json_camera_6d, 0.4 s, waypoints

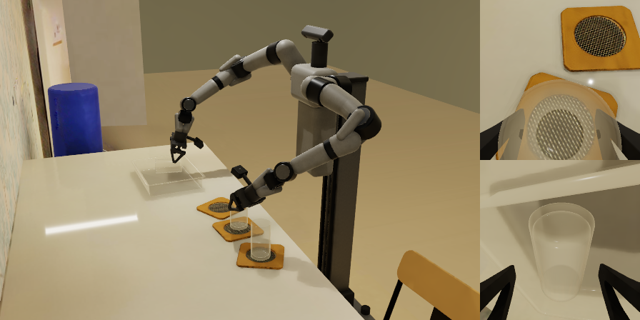R -293 -18 2298, -30 82 50, 12 55 -83, 75. L -9 156 1779, -53 45 72, 71 -24 66, 62. Camera 852, 0 -94 -34
{"right": {"position": [-0.293, -0.018, 2.298], "rotation": [0.947, 0.185, 0.263, 0.123, 0.548, -0.827], "gripper": 0.075}, "left": {"position": [-0.009, 0.156, 1.779], "rotation": [-0.468, -0.863, 0.193, 0.710, -0.237, 0.663], "gripper": 0.062}}

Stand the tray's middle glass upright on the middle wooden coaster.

{"right": {"position": [-0.294, 0.016, 2.317], "rotation": [0.945, 0.190, 0.265, 0.124, 0.542, -0.831], "gripper": 0.075}, "left": {"position": [-0.008, 0.165, 1.785], "rotation": [-0.466, -0.864, 0.191, 0.712, -0.239, 0.660], "gripper": 0.050}}
